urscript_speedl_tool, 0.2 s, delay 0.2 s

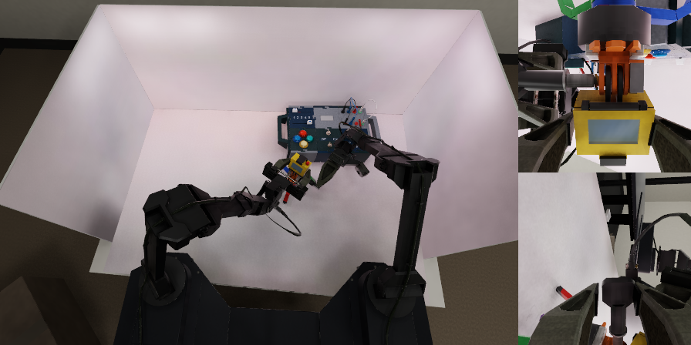R 193 796 321, -58 28 -77, -16 -96 -22, 29. L 124 759 371, 59 32 74, -78 0 62, 60. Camera 922, -1 91 42, 100 1 0

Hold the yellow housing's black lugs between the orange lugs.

speedl(in_tool([-0.028, -0.003, 0.001, 0.00, 0.00, 0.00]), a=5) # right
rq_move(190) # right
speedl(in_tool([-0.005, -0.001, -0.002, 0.00, 0.03, 0.00]), a=5) # left
rq_move(72) # left
